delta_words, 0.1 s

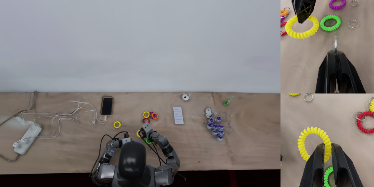R 43 1142 380, -49 73 47, 76 10 64, 9. L -19 1161 315, 82 53 22, 14 19 -97, 1. Camera 1211, 2 85 52, 100 -2 0

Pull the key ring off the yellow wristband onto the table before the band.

R left 4 down 14 near 6 tipnear 7 ccw 9 tipright 3 close 9 L right 6 down 1 near 9 tipaway 13 cw 7 tipleft 7 close 1
